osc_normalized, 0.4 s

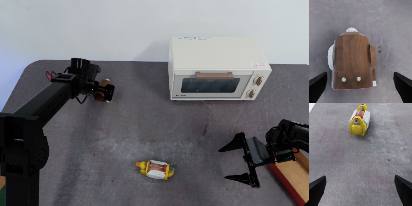R 274 -239 73, 1 87 -50, 100 -1 0, 87. L 595 207 70, 58 -21 -78, -33 -94 0, 87. Camera 3 -5 739, 62 -1 -79, -1 -100 1

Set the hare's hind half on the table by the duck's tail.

[0.000, 0.000, 0.000, 0.000, 0.000, 0.000, -0.99, 0.021, 0.009, -0.012, -0.010, -0.003, 0.031, -0.99]
